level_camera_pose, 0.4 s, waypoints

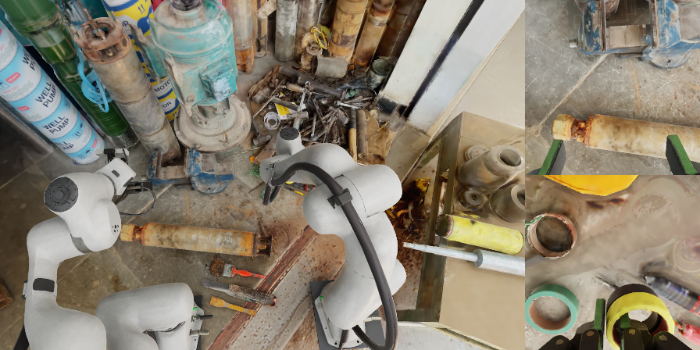R 80 1143 602, 0 100 -1, 99 0 16, 10. L -422 810 404, -4 87 48, 100 1 7, 85. Camera 1213, -1 88 48, 100 2 0
R520786400500600499599500516010 L394702351496587548600501507085

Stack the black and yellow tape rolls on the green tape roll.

R504786392500600500599500516000 L394702351496587548600501507086
